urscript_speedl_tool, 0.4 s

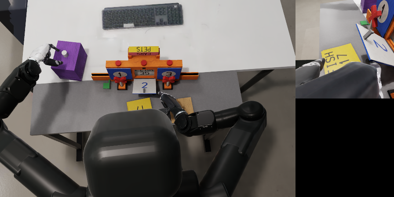R 4 1055 314, -85 53 8, 12 5 99, 77, tips -22 72 170, -24 160 175, -27 102 120, -46 104 116, -64 103 111. L -392 969 500, 46 86 20, -36 -3 93, 51, tips -6 82 167, -6 149 177, 7 100 122, 26 105 118, 44 108 116. Camera 1146, -2 95 31, 100 2 0

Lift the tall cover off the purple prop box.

speedl(in_tool([0.068, 0.092, -0.039, -0.02, -0.45, 0.00]), a=5) # right
rq_move(55) # right
set_thumb([0.000, 0.000, 0.000]) # right
set_index([0.000, 0.000, 0.000]) # right
set_middle([0.000, 0.000, 0.000]) # right
set_ring([0.000, 0.000, 0.000]) # right
set_little([0.000, 0.000, 0.000]) # right
speedl(in_tool([0.012, 0.045, 0.028, 0.04, 0.21, -0.03]), a=5) # left
rq_move(123) # left
set_thumb([0.000, 0.000, 0.000]) # left
set_index([0.000, 0.000, 0.000]) # left
set_middle([0.000, 0.000, 0.000]) # left
set_ring([0.000, 0.000, 0.000]) # left
set_little([0.000, 0.000, 0.000]) # left
